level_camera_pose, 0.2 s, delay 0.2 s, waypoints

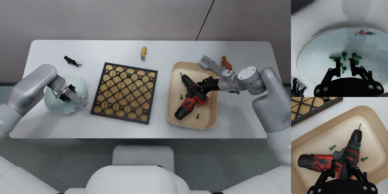R 258 737 302, -41 87 29, 58 0 82, 21. L -387 861 295, -11 99 8, -55 1 -84, 20. Camera 909, 1 95 32, 100 -1 0
R564684325459587529558500582021 L403715324489599508445501416020

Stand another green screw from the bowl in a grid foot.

R564684325459587529558500582020 L404719324489599508445501417020
